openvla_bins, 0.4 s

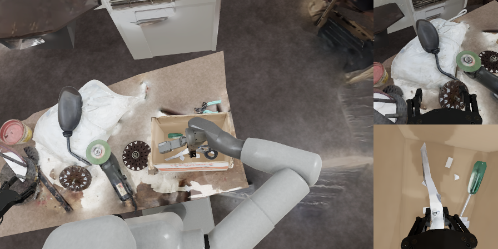R 13 115 986, -10 32 94, -23 -93 29, 23. L -588 209 794, 23 -63 74, 97 23 -11, 72. Camera 1054, -7 -25 -97

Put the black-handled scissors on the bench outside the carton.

120 98 68 131 129 131 0 128 128 128 128 128 128 255
